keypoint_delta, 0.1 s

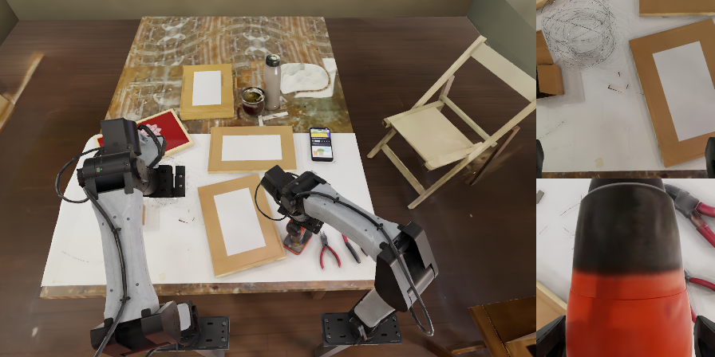R 119 780 406, 25 91 32, 83 -3 -56, 77. L -241 605 393, -1 87 49, 100 -1 3, 98. Camera 929, 1 83 56, 100 -2 0

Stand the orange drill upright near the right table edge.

R506501498529500476464503522
